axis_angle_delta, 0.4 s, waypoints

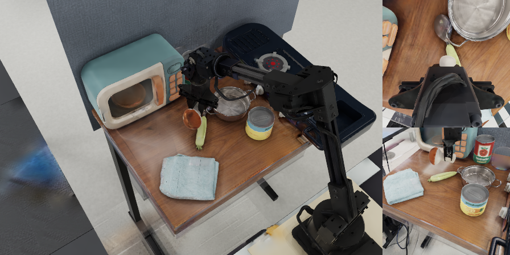R 394 52 72, -1 -1 -100, -87 -50 1, 17. Camera -85 380 790, 49 -32 -81, -54 -84 0

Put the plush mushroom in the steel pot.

position: 0.4 -9.3 0.3; rotation: -0.28 -0.82 -0.49 0.5; gripper: 1.0
